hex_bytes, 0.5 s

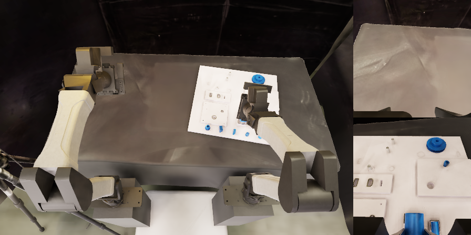R 272 763 459, 13 69 71, 98 1 -19, 29. L -241 609 476, -1 69 72, 100 0 2, 73. Camera 821, -1 86 51, 100 1 0

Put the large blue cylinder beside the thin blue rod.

79F80C83C7FF79C7E0FF3800800800800800800030
